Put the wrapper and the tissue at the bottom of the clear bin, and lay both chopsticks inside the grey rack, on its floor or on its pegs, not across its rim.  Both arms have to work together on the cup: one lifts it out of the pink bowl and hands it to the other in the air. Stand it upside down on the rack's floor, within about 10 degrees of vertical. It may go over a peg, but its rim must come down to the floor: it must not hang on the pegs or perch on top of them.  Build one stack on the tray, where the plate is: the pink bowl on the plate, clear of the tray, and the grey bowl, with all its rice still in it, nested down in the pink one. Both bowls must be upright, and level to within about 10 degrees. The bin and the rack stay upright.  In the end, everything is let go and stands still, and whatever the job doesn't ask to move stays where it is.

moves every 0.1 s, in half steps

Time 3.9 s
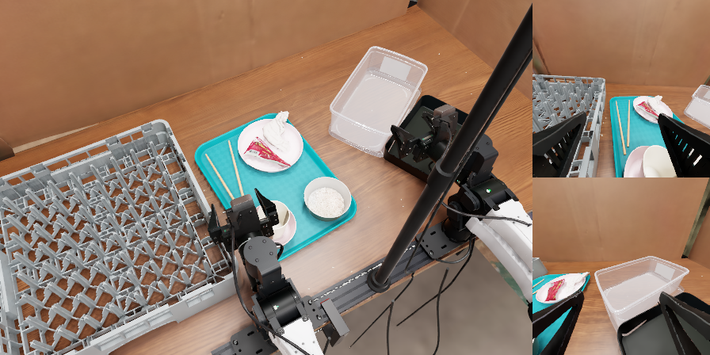C558 R586689416451508587587504549094 L481689359465506594593490535094

R479504501494498495500 L497506510491500495490
R458510499487494486500 L494512520481498493490
R436512501480492478489 L492514529474498489480
R434492507482496477489 L489492535475496492485
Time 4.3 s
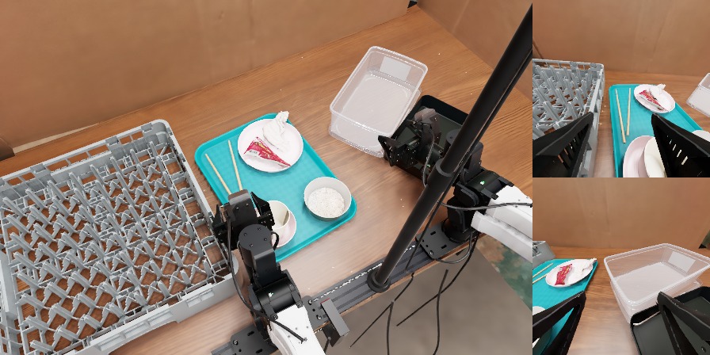C558 R577696414445524580583502556086 L481696362467524591592489536073

R452468514492502485494 L486478527484496496493
R452470516491504487492 L485480528482494495484
R439472514488502487492 L485484533480494494484
R444474514489502490500 L486484531483496494493
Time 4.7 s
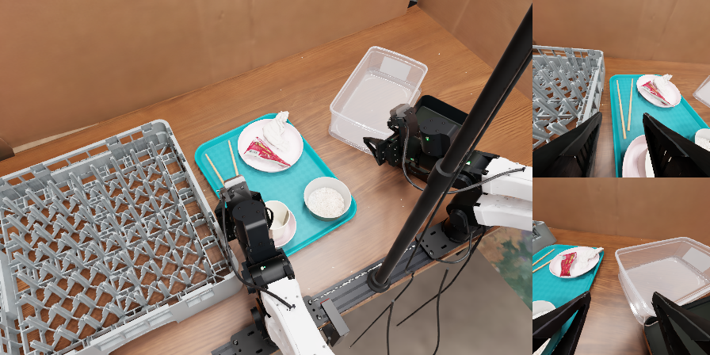C558 R567698414446540574580496560076 L480699366468540586591490539055

R439478514488502489493 L486488531481494493485
R431482512484500487493 L487492534478496491485
R435478512488498492500 L487482534485496494493
R433480513488498492492 L487488534483496494490
